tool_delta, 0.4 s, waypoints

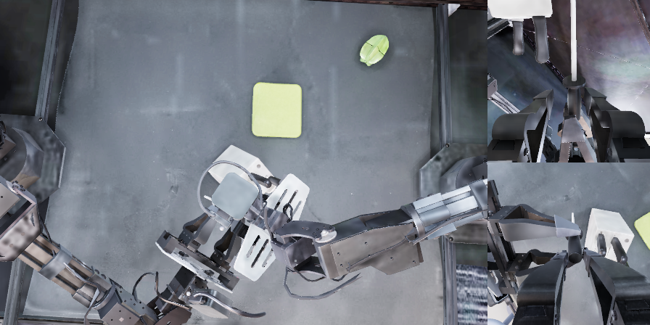R -1 738 71, -48 82 30, 54 0 84, 14. L -17 764 75, 59 -9 80, -67 -60 44, 34. Camera 973, 1 98 20, 100 -1 0

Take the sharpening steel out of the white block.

R500500499500500498486 L499501501499499499466
